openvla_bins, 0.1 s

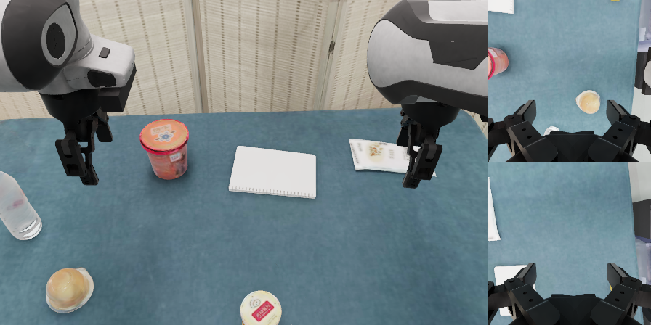R 260 -1 640, 2 68 73, -16 72 -67, 85. L -227 -6 622, 0 68 73, 0 73 -68, 85. Camera 767, 0 -68 -73

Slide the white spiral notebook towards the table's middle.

124 125 137 128 135 135 255 128 128 128 128 128 128 255
